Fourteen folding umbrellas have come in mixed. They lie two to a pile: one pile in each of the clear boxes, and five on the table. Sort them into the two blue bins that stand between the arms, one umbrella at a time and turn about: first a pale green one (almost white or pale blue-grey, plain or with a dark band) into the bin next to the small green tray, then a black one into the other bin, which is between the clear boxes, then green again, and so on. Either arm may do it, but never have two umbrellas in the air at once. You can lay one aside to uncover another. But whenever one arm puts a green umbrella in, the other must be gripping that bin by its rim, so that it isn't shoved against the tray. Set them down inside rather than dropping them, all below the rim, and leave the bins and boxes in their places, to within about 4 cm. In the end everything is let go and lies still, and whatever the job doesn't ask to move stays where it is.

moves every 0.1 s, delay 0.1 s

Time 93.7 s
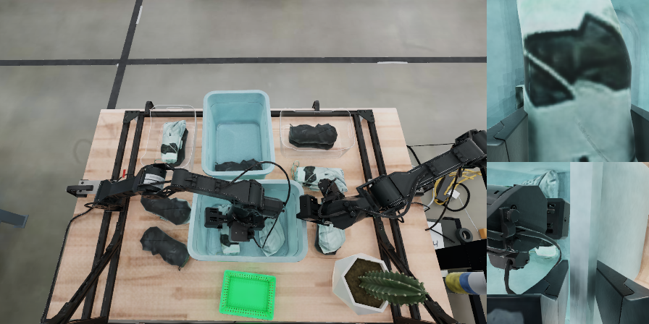C566 R534692294431572503572569499016 L483726290470592476405469500072

L505490502500498498500
L506490503
L506489502501497498500
L505489502501495498500
L506487502501494497500
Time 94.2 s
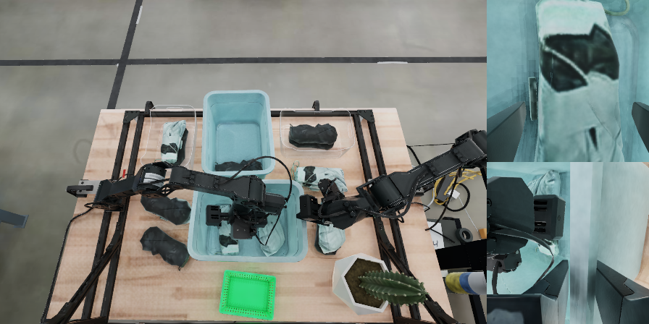C566 R534692294431572503572569499016 L486721291474593475404472496074

L506487501501494497500
L506489501500495497500
L503488501500495497500
L501487501501495498500
L498485501501494498500
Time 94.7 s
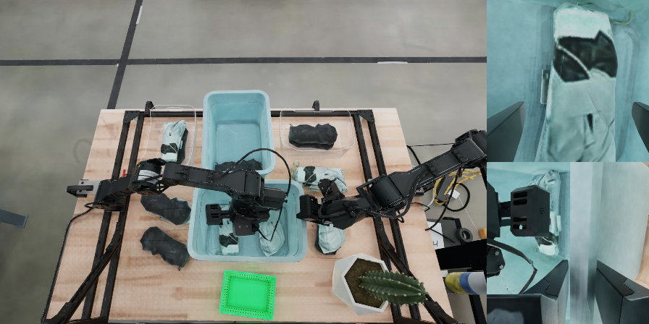C566 R534692294431572503572569499016 L488714292481595474403477487074

L499486501501494498500
L499486501500494498500
L500486501501494498500
L499489501501495499500
L497489501500495499507
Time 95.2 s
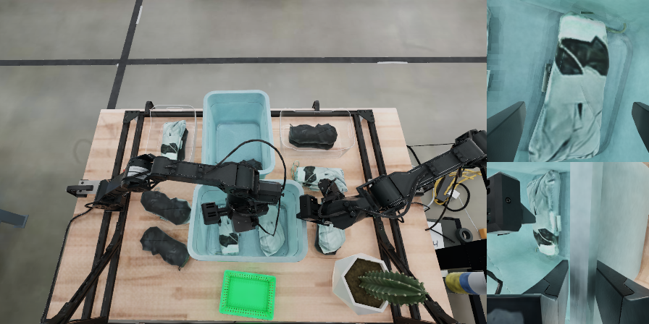C566 R534692294431572503572569499016 L488707293487596474405481477074

L495489502500495499507
L495487502501495499500
L494487502501495499500
L494486502501494499500
L494487501501494499500
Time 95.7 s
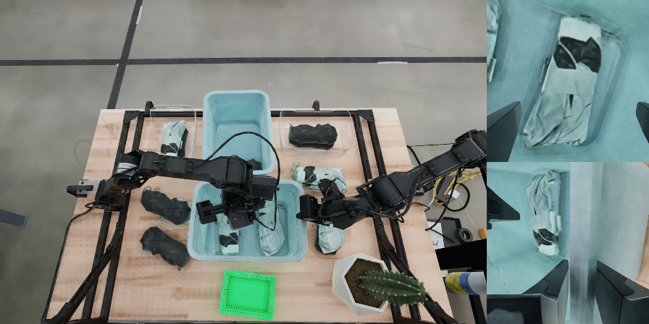C566 R534692294431572503572569499016 L485700294492596474407484468080

L494487502501494499500
L496493501500497499500
L496492501500497499500
L493491502501496499500
L491488502501495499500
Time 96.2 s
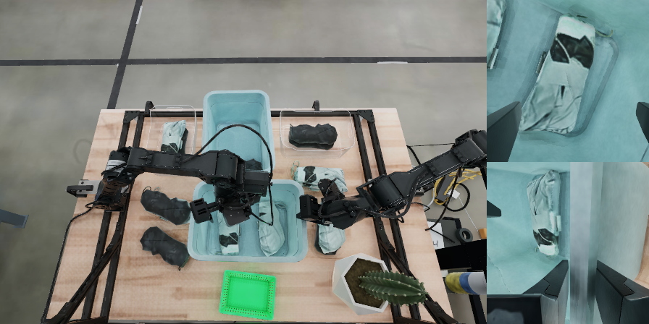C566 R534692294431572503572569499016 L482695295496597475409486461080

L492489503501494499500
L492489503501494499500
L492489503501494499500
L492489502500495499500
L494493501500497500500
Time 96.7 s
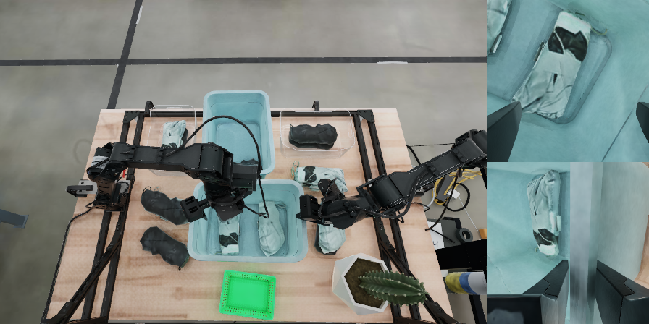C566 R534692294431572503572569499016 L478689297500597477413489452080

L492495502501496500500
L489495502501495500500
L487494504501494499500
L487494504501495499500
L487495505501495500500
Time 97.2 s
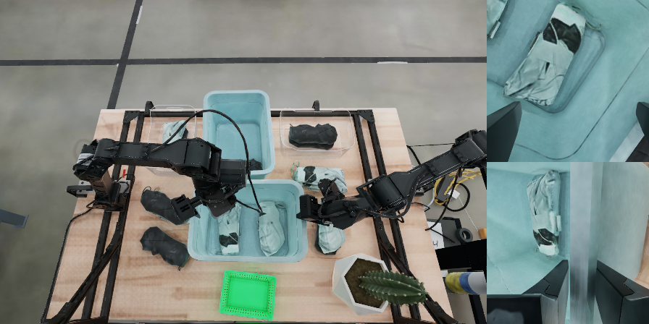C566 R534692294431572503572569499016 L473686298503598478417490445080

L487494504501495500500
L487494503501495500500
L489495503501495500500
L489498503501495500500
L487499503501496500500
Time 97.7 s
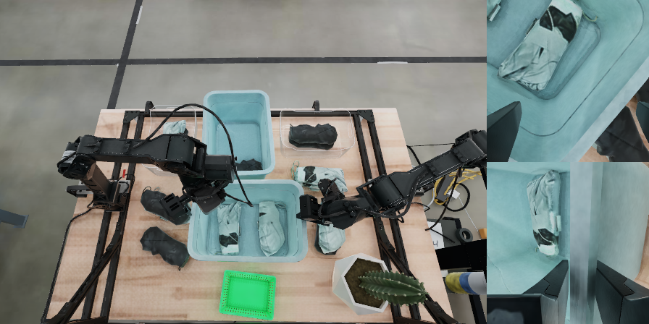C566 R534692294431572503572569499016 L467683300506598480422492438080

L485499503501495500500
L486500503502495500500
L486500504502495500500
L486499503501495500500
L485499503501495500500
